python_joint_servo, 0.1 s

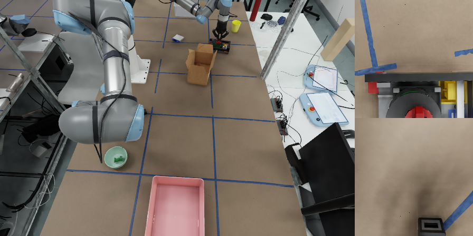R joints -22 -120 119 -41 51 -104, 129 -404 22, 37 19 -91, -46 89 0, 31. L joints -55 -131 -70 -101 -125 -126, 665 318 87, 1 0 -100, 98 -19 1, 11. Camera 413 -1115 1010, -4 57 -82, 100 6 0
right.servo_j([-0.383, -2.091, 2.080, -0.711, 0.897, -1.810])
right.gripper.move(0.031)
left.servo_j([-0.959, -2.280, -1.225, -1.767, -2.178, -2.194])
left.gripper.move(0.011)

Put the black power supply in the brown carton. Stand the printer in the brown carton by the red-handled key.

right.servo_j([-0.381, -2.142, 2.159, -0.738, 0.908, -1.775])
right.gripper.move(0.000)
left.servo_j([-0.981, -2.272, -1.301, -1.688, -2.191, -2.153])
left.gripper.move(0.000)
